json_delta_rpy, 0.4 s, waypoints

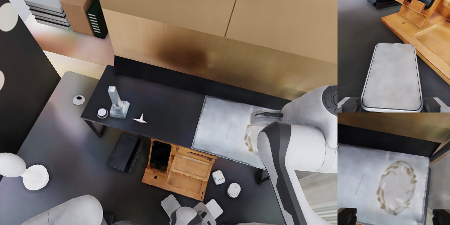R 330 -313 433, 23 -1 -97, -2 -100 0, 78. L 71 -47 38, 43 42 -80, 69 -72 -1, 62. Camera 8 6 1133, 43 2 -90, 8 -100 1

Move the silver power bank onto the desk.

{"left": {"position": {"x": -4.8, "y": -4.7, "z": -15.4}, "rotation": {"roll": 0.2, "pitch": -0.9, "yaw": 0.0}, "grip": 0.71}}
